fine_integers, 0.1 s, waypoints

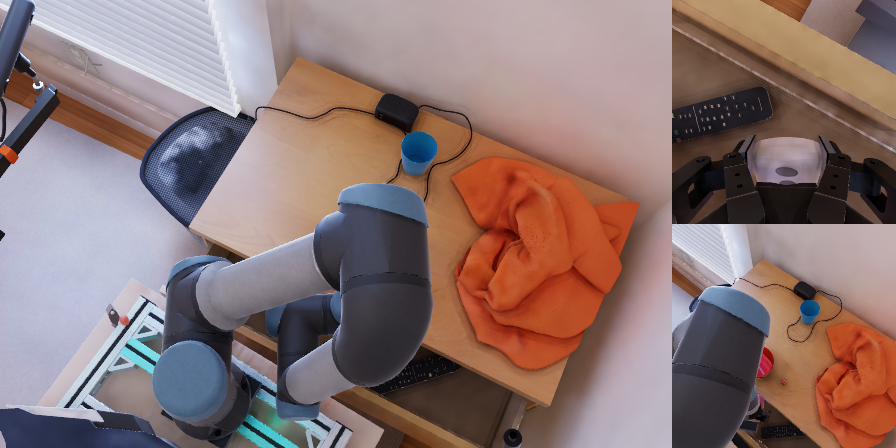R 216 -201 -112, -11 -12 -99, -49 87 -5, 53. Camera -46 -288 1323, 34 18 -93, 47 -89 0
21636,-20096,-11171,7597,-29018,1309,5269

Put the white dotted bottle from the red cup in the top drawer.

21738,-19739,-12280,7624,-29263,941,1246
